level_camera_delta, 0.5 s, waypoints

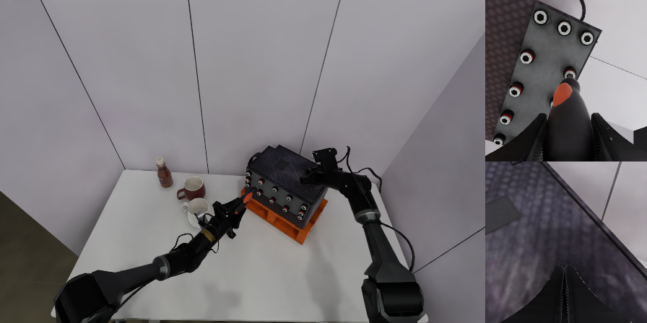R 251 637 544, -26 64 73, 94 1 33, 0. L 11 666 423, 65 -3 76, -32 -92 24, 32. Camera 901, 2 74 68, 100 -3 0

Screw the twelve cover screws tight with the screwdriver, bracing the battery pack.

R500508499497499499500 L504499505501499502468
